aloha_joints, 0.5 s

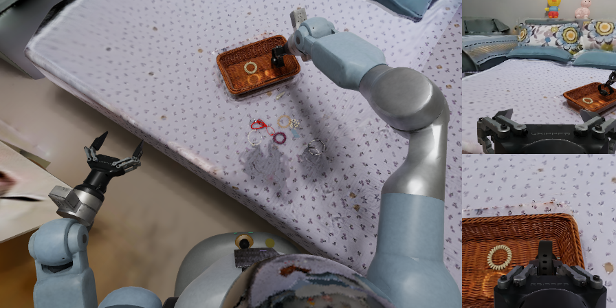R joints 38 75 -107 43 131 -34 2, 802 -168 98, 50 13 -85, 26 -97 0, 21. L joints 94 -61 -71 -135 -42 34 23, 419 318 264, 92 -29 -26, -29 -96 3, 104. Camera 123 46 926, 33 -2 -94, -5 -100 0
[1.649, -1.070, -1.234, -2.348, -0.738, 0.591, 0.403, 1.00, 0.664, 1.316, -1.867, 0.744, 2.289, -0.587, 0.042, 0.20]

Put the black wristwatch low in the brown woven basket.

[1.649, -1.070, -1.234, -2.348, -0.738, 0.591, 0.403, 1.00, 0.607, 1.348, -1.871, 0.666, 2.277, -0.581, 0.014, 0.00]
